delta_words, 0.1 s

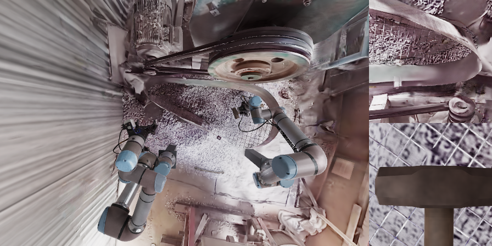R 466 1304 -6, 7 97 -23, -29 24 93, 28. L -255 798 -61, 1 87 49, -100 -2 6, 88. Camera 1723, -5 99 -9, 100 5 0

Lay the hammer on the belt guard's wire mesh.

R right 6 down 63 near 16 tipaway 0 close 28
